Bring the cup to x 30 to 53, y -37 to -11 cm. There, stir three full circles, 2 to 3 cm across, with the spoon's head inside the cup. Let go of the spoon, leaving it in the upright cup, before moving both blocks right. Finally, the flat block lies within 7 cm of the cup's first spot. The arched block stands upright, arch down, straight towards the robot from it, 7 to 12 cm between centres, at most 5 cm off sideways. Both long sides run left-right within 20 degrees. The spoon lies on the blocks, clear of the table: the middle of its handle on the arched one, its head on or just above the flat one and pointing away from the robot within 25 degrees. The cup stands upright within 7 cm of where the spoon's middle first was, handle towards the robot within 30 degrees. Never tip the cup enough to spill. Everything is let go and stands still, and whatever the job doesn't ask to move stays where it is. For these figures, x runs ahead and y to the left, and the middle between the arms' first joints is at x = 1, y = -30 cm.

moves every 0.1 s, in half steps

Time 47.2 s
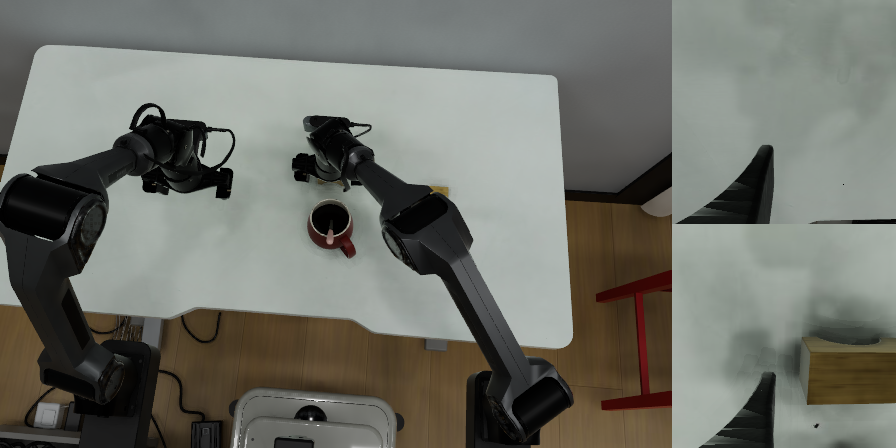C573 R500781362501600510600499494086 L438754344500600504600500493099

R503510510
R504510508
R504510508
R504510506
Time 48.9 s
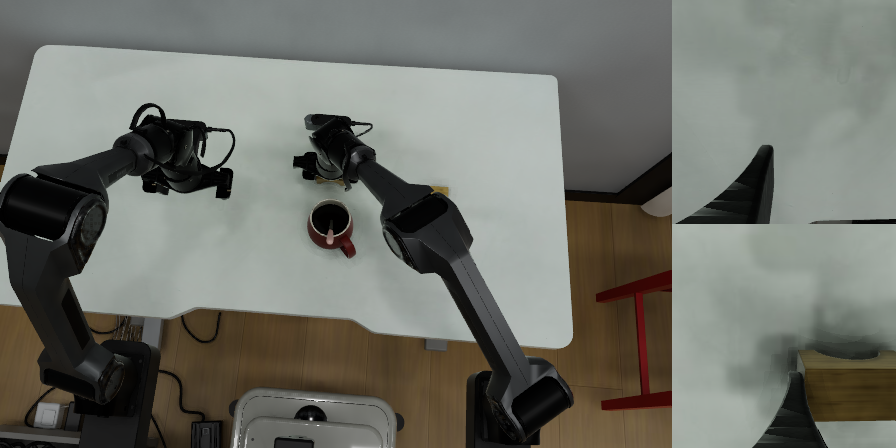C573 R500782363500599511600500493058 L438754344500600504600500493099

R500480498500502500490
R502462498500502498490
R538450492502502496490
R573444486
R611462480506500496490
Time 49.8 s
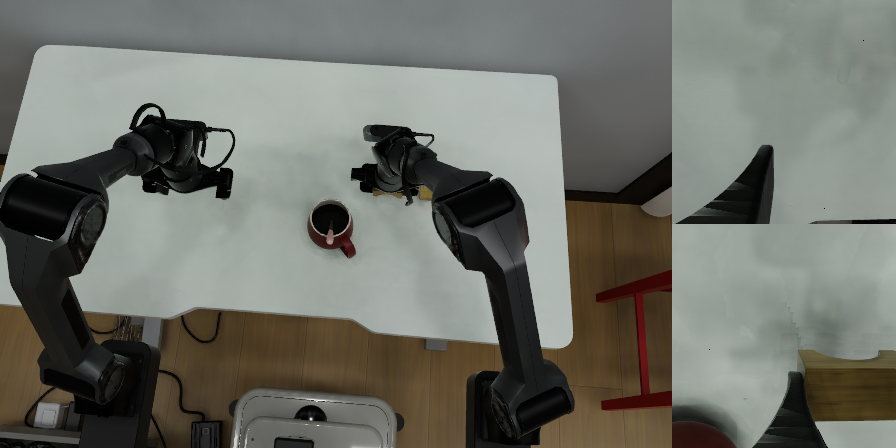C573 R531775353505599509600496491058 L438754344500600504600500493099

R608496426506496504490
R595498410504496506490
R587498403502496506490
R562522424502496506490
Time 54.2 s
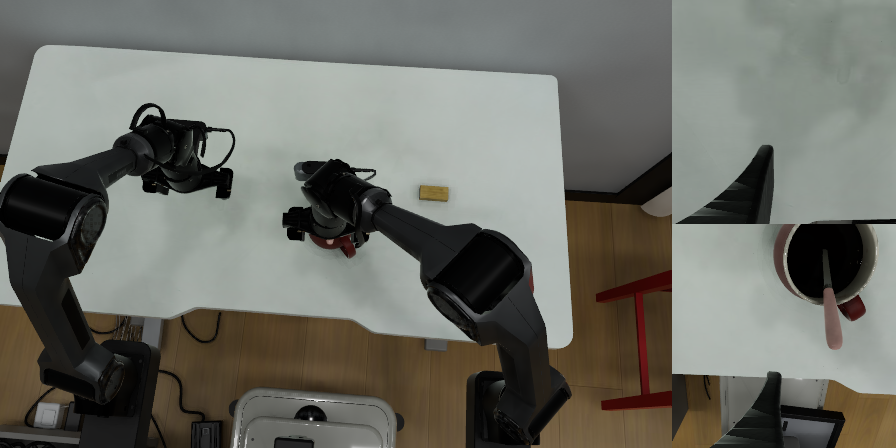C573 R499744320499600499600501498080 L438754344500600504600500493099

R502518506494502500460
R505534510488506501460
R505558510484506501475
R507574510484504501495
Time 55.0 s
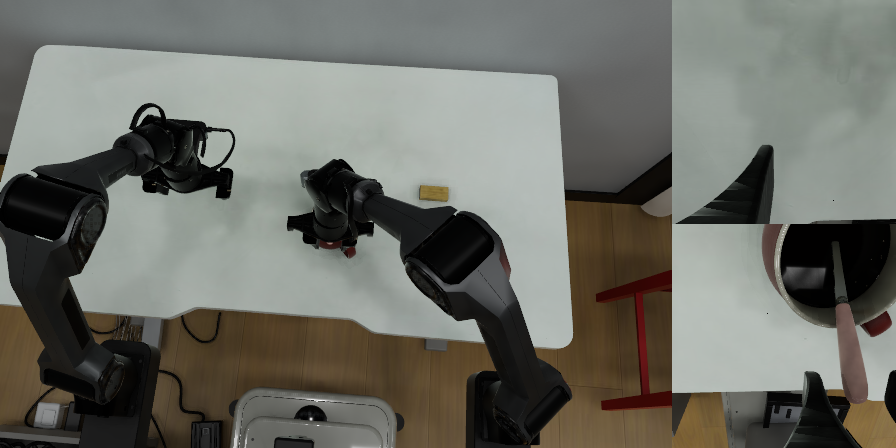C573 R500758320501599488600499494041 L438754344500600504600500493099

R496504506
R498502504
R498502504
R498502504
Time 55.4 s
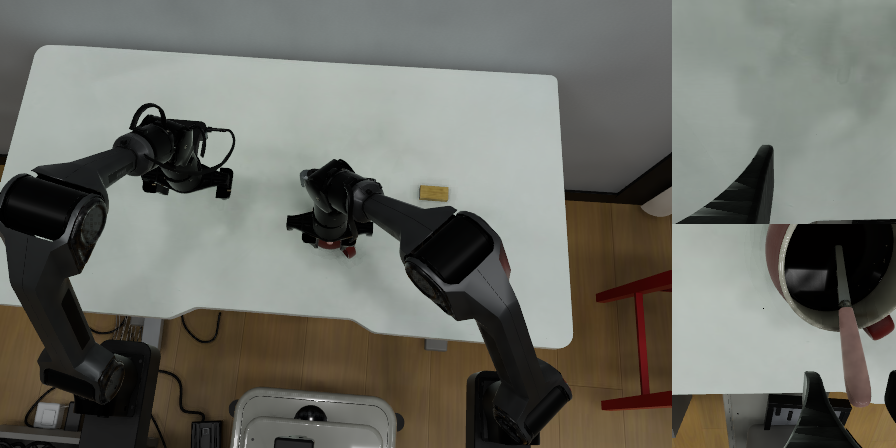C573 R499758321500599489600500494041 L438754344500600504600500493099

hold
hold
hold
hold
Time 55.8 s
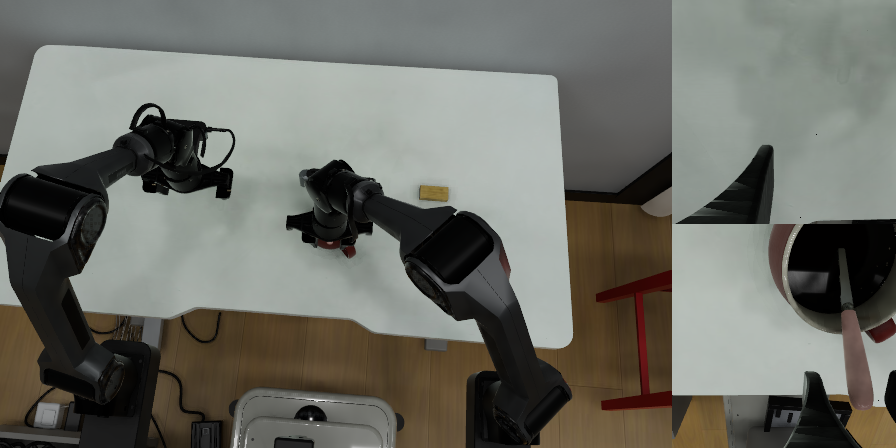C573 R499758321499599489600500495041 L438754344500600504600500493099

hold
hold
R500500500500500500460
R500500500500500500460
R500500500500500500475
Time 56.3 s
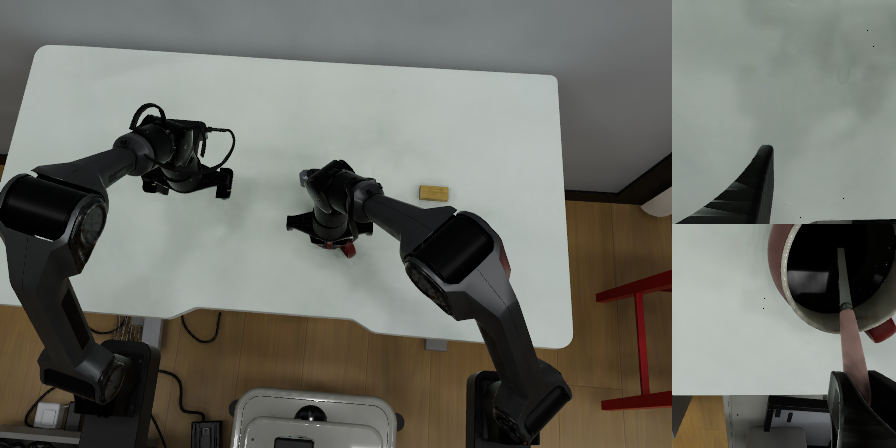C573 R499758321499599489600500495012 L438754344500600504600500493099

R500500500500500500489
R500500500500500500489
R500500500500500500489
R497482490504500500490
R495464480506500500490
R492424462522500499490
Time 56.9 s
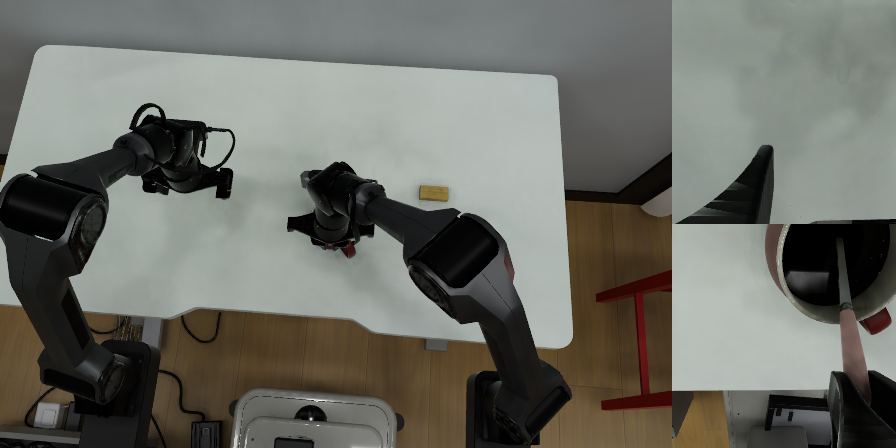C573 R500756319499600490600500494012 L438754344500600504600500493099

R489392449540500498490
R528406464539500510490 L522500497
R570436490529500522490 L542500494
R607490520530496534490 L587498487498496500500
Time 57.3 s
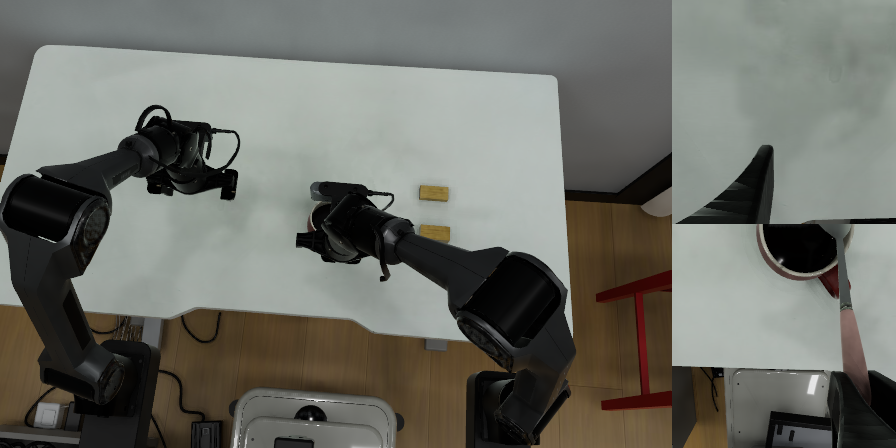C573 R506743313493599508600507495012 L442754343500600504600500493099

R624526537536492540490 L623498485496494500500
R621554543546492529490 L647498482496492500500
R615564548555494515490 L653500473494492500500
R607574550558500499490 L655502471494492500500
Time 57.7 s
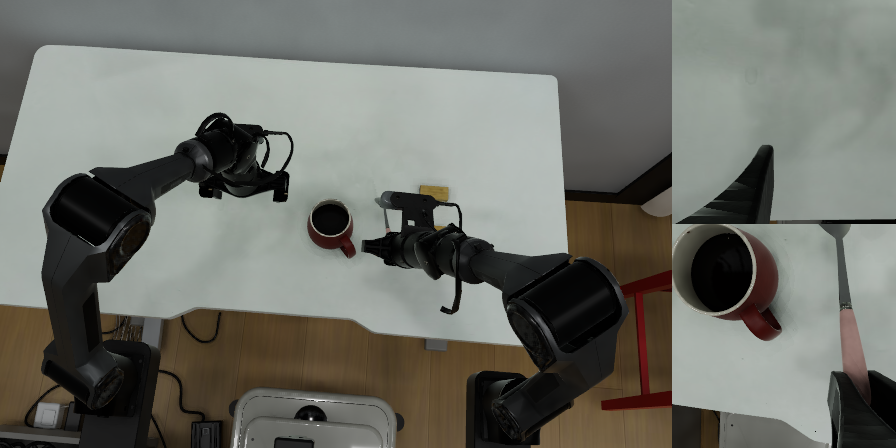C573 R528753318479593529598522501012 L466753341501600505600499495099

R603584550559502489490 L655502471492492500500
R605590552555512475490 L651502469492490500500
R603586552552520467490 L645502470492490500500
R583564543540518468490 L613502474494492502500
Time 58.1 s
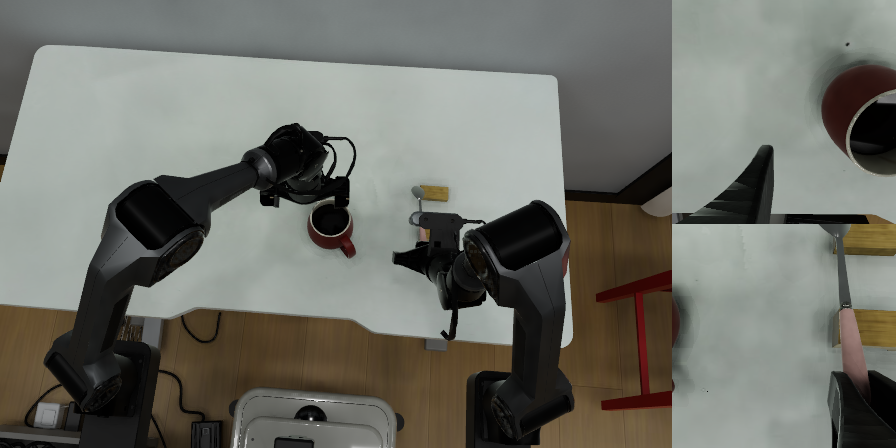C573 R545769324494584554600508498012 L492753338502600503600498499099

R566544534530516472490 L583502477494494504500
R535520524519510485490 L543504486496496504500
R511506515512504493490 L516504491496498504500
R497498514508500500490 L502506492
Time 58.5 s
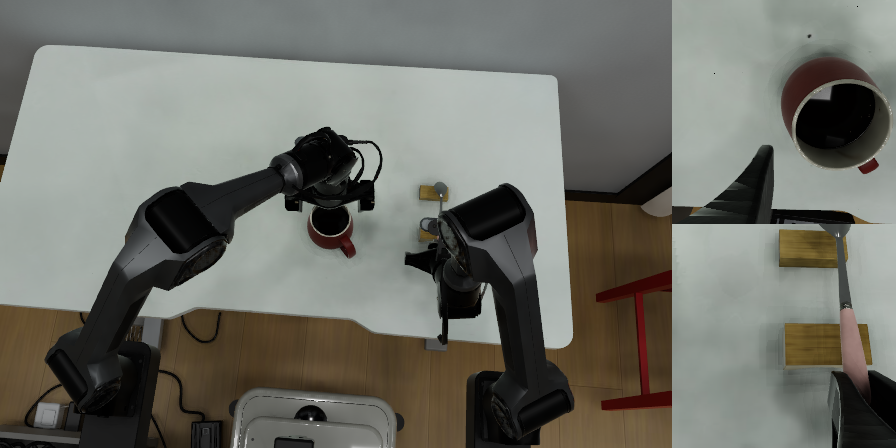C573 R553774326505579561600499493012 L499753337502600502600498501099

R493496510 L500504494
R495498510 L500504494
R494498508 L502504494
R494498506 L502504494
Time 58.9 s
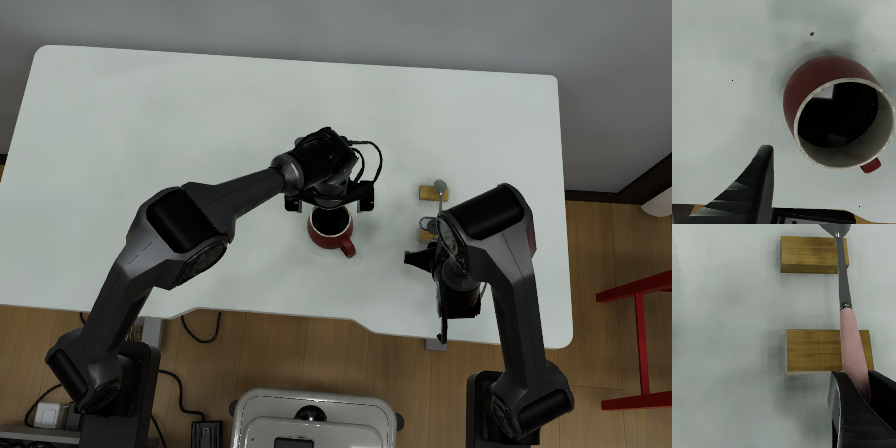C573 R552773327505578563600499493012 L499753336501600501600499501099

R496498504 L502502496
hold
hold
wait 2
R496508498500502500490 L500518498
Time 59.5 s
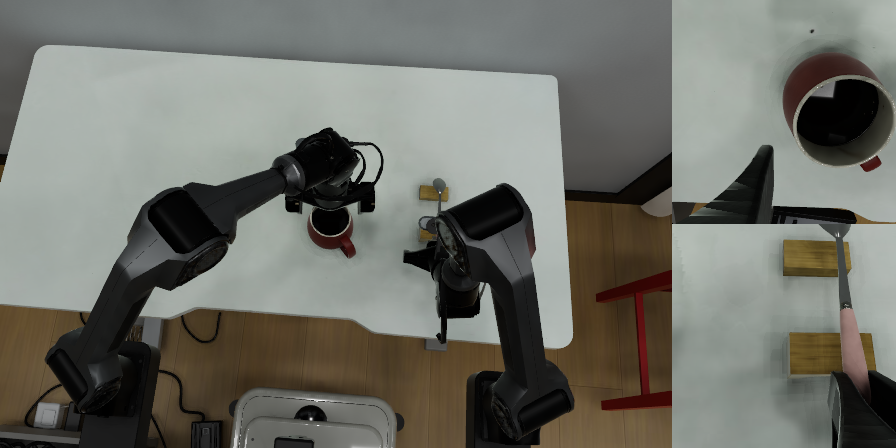C573 R552773327504577563600499494012 L499753336500600501600500501099

R494516498500506500490 L502538498
R494522498 L502564498
R500524498 L502584498
R502520500 L502576500
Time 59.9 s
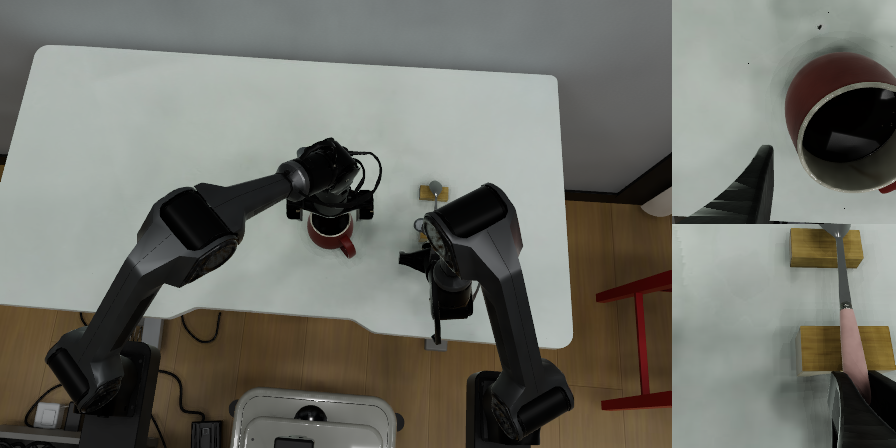C573 R550777327505577563600499492012 L499763335499600500600501501099

R502514500 L502560502
R502508500 L502532504
L502514504
L500504504
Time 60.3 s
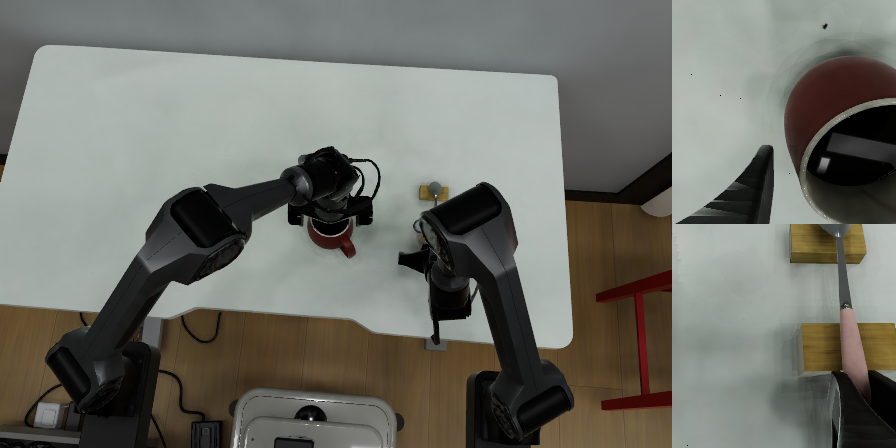C573 R550778328506577563600500492012 L499768335499600500600501501099

L500504502
hold
hold
hold
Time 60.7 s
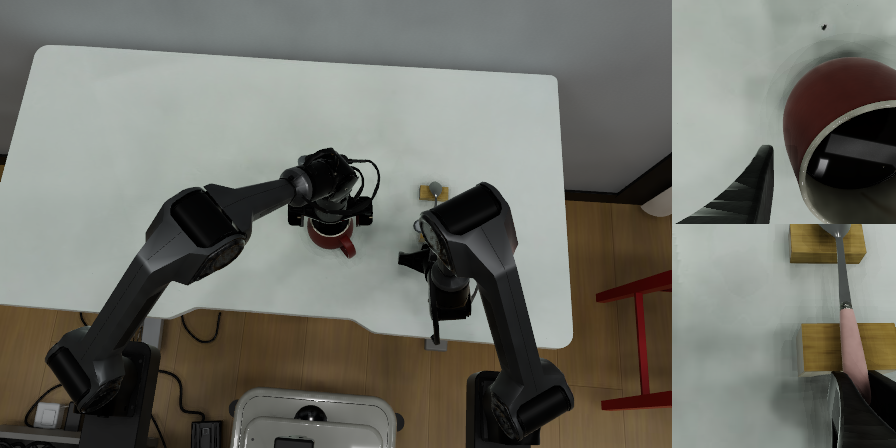C573 R550778328506577563600500491012 L499769335500600500600500501099

hold
hold
R502500500498500500525 L498498502500500500460
R500500500498500500525 L498498502500500500460
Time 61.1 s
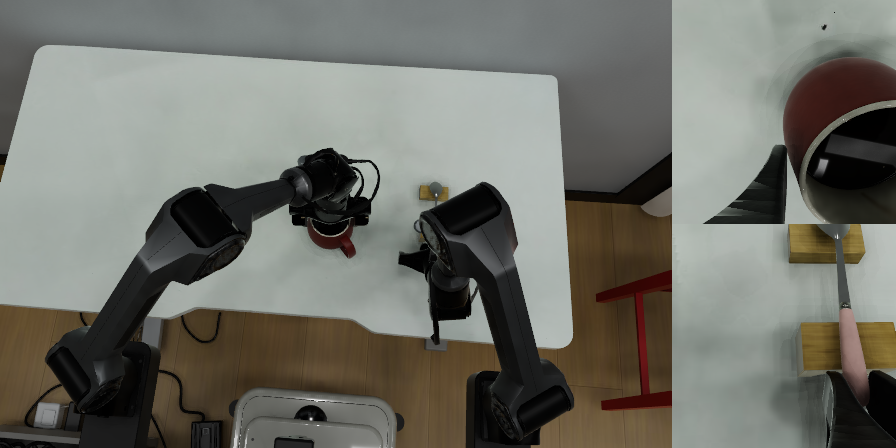C573 R551778328506577563600500491026 L499769335500600500600500501084

R500500498498500500518 L498498502500500500460
L498498502500500500460
L498498500500500500460
L498498500500500500460
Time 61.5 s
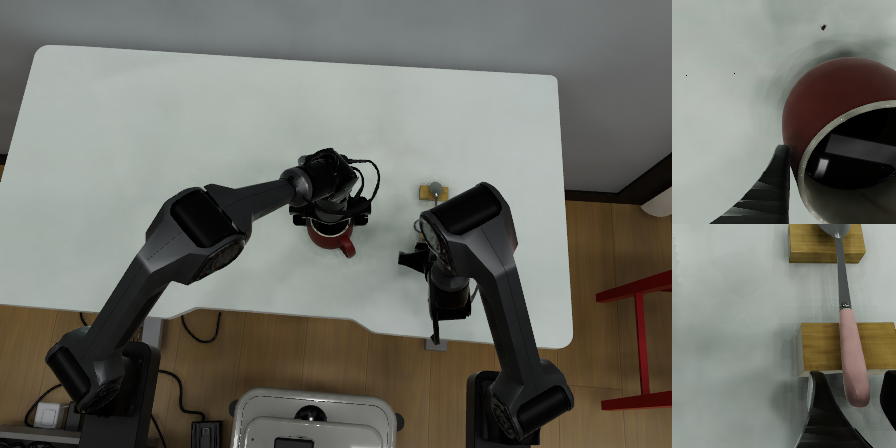C573 R551778328506577563600500491036 L499769335500600500600500501082

hold
R500480494 L498486500500504500490
R499462488 L498472500500508500490
R509426479496502496500 L481458513500518500490
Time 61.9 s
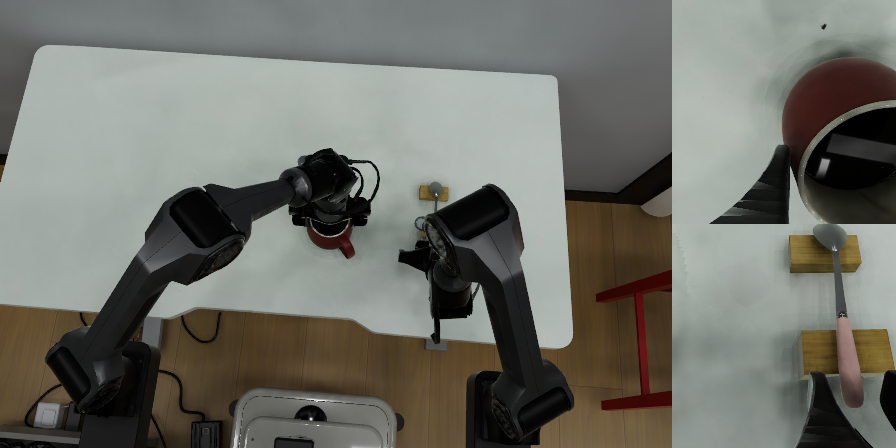C573 R550774328505577563600501490036 L499769334500600500600500499082

R516398471492502492500 L466444528500526500490
R528384472486500495500 L441444549502536500490
R537382474480496497500 L424448572504538498490
R533410476482494499500 L417454587508542496490
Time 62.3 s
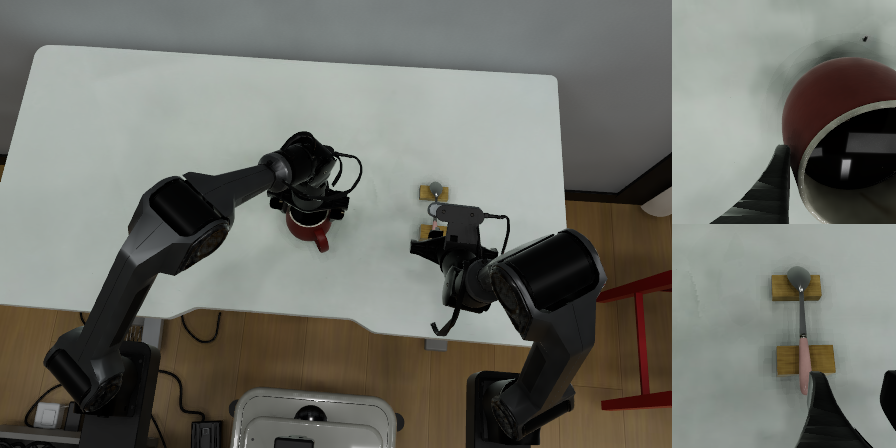C573 R554753325507580560600499490036 L487767340498600497598502481082

R525436477486492501500 L415458589508544496490
R515470481490494503500 L413460589508546496490
R509490487494496500500 L417460589510546495490
R505502490 L430468580510540495490
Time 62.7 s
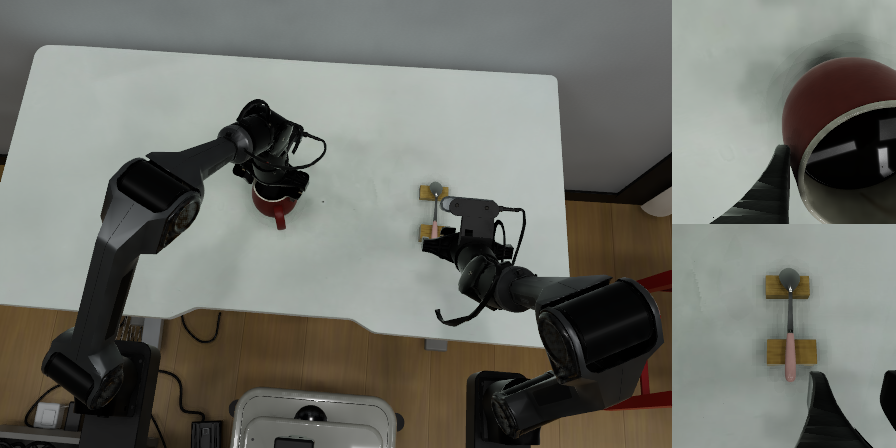C573 R556747324504582556600500493036 L470767352498600496591500459082

R504504492 L442478573510534495490
R504504494 L471488556510522495490
R504504494 L494498540510514495490
R502504494 L510500530510506495490
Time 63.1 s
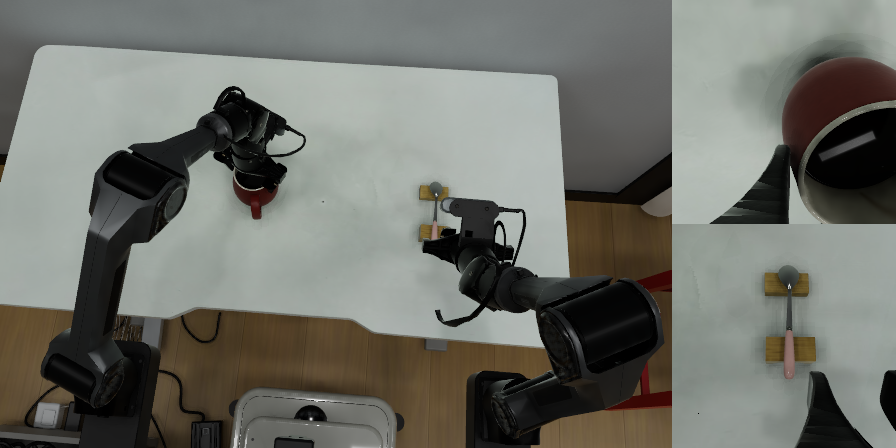C573 R556747323504583556600500493036 L462769357498600495586500450082

R502502496 L515498525510504495490
L515498523510504495490
L515496523510502495490
L515496521510502495490
L515496521508502496490
L515496521508502496490
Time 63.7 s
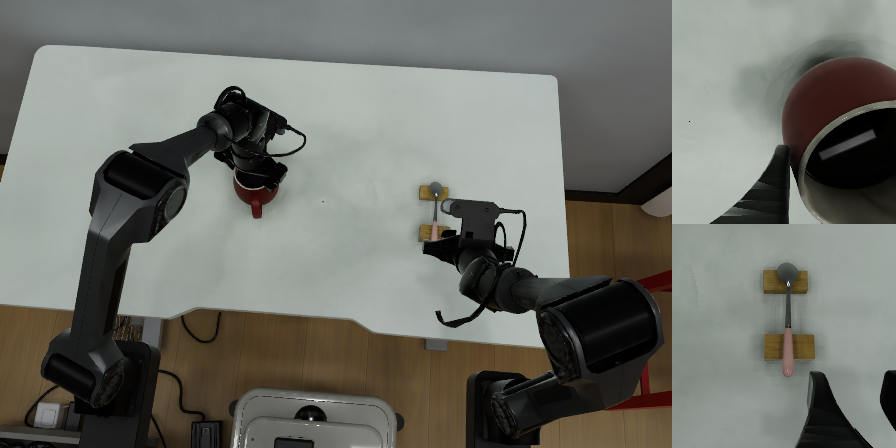C573 R556747323504583556600500493036 L463769358498600496586500449082

L515496521510502495490
L513496517508502496490
L511496513506502498490
L509496510
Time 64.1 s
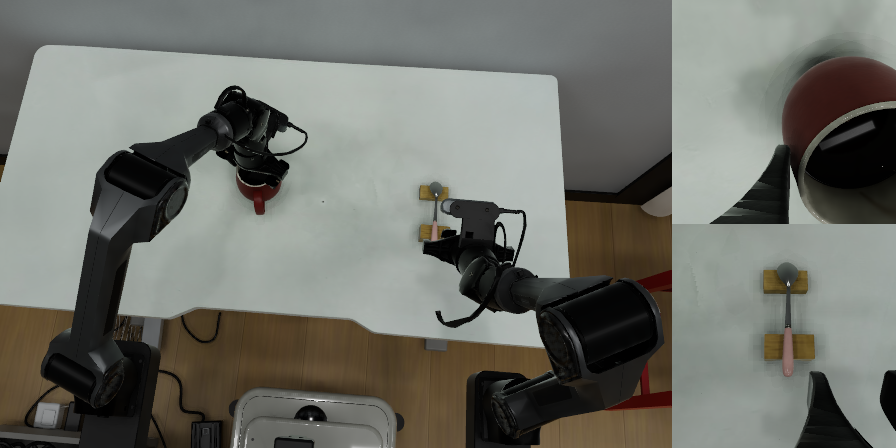C573 R556747323504583556600500493036 L464769360499600499586500449082

L506496506
L504496504
L504496502
L504496502
L502496502
L502496502
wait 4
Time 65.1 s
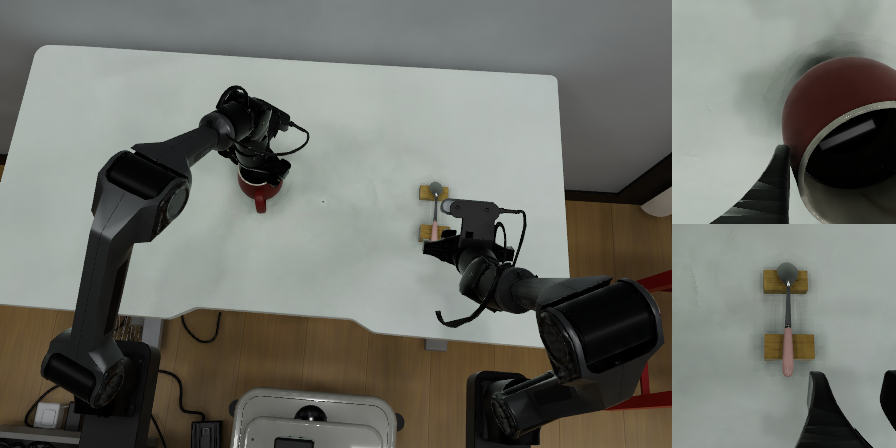C573 R556747323504583556600500493036 L464769360499600500586500448082

L500498500500500500519
L500496500500500500519
L500480498500500500515
L493472490
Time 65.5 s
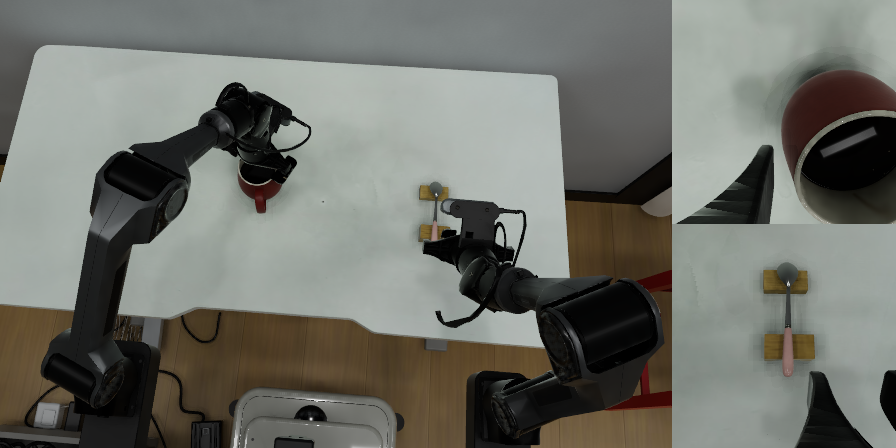C573 R556747323504583556600500493036 L466765363501600503585500448099

L487444481494500502500
L480418473492500502500
L463408454490500505500
L448412439488500505500
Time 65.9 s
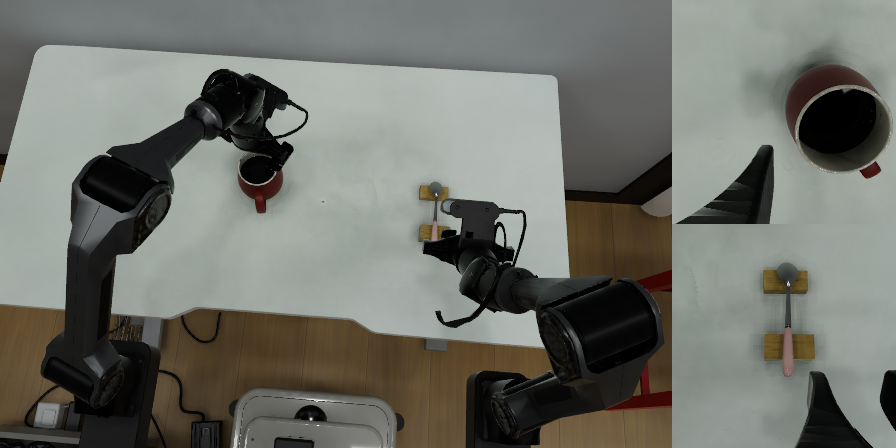C573 R556747323504583556600500493036 L464749362503600506585501448099

L448440437486498507500
L451466443486498507500
L464492458486498505500
L474510467488498505500
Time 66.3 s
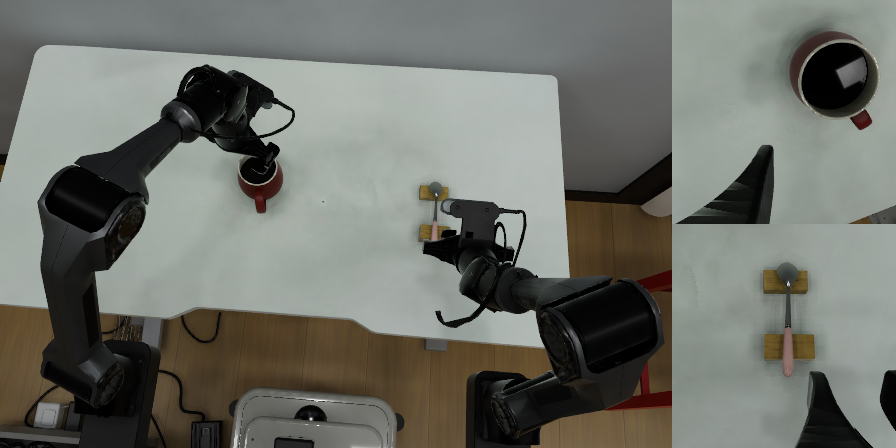C573 R556747323504583556600500493036 L460740357502600506585501447099

L481516475488498505500
L483518477488498505500
L485518479488498505500
L485518479488498505500
